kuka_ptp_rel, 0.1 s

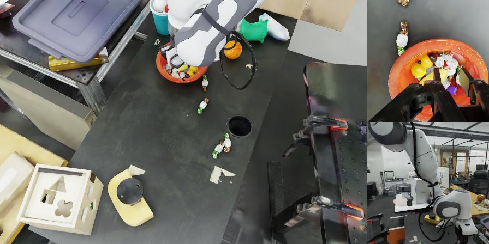R joints -28 54 -5 -103 0 161 46, 535 -346 97, 3 -8 -100, 98 21 1, 31. Camera 503 243 868, 2 -45 -89, -100 -7 1

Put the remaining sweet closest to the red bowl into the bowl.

PTP_REL {A1 1.66, A2 -1.79, A3 -1.23, A4 -3.47, A5 -0.13, A6 1.89, A7 0.81}
GRIP(30.6)
